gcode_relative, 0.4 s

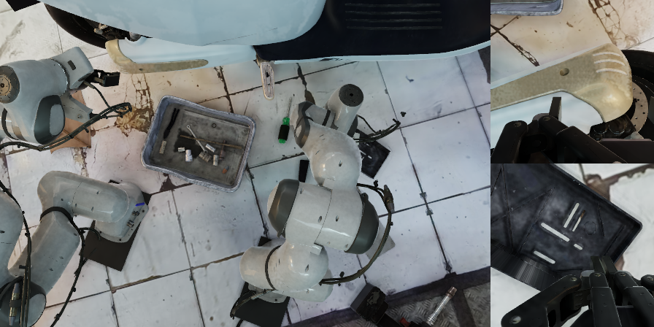R 516 -302 60, 1 1 -100, -30 96 1, 7. L 348 367 394, 48 -1 -88, -3 100 -2, 88. Camera 118 -171 1338, 13 8 -99, 35 -94 -3

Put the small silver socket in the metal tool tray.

T1 G91 G1 X0.0 Y0.7 Z0.7 A0.0 B0.0 C0.0 S0.1
